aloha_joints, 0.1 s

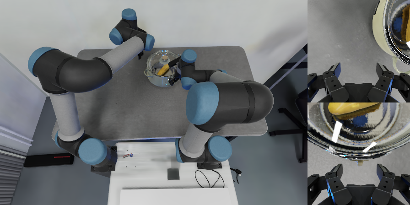R joints -181 -85 127 -142 -84 -32, 467 -147 98, 16 10 -98, 52 -85 0, 66. L joints -207 -67 86 -109 -90 12, 628 125 182, 0 0 -100, -64 -77 0, 70. Camera -177 9 998, 48 0 -88, -2 -100 -1
[-3.617, -1.166, 1.499, -1.905, -1.572, 0.216, 0.82, -3.154, -1.481, 2.225, -2.480, -1.472, -0.554, 0.77]

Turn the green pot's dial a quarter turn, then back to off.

[-3.617, -1.166, 1.499, -1.905, -1.572, 0.216, 0.82, -3.153, -1.481, 2.225, -2.480, -1.472, -0.554, 0.72]
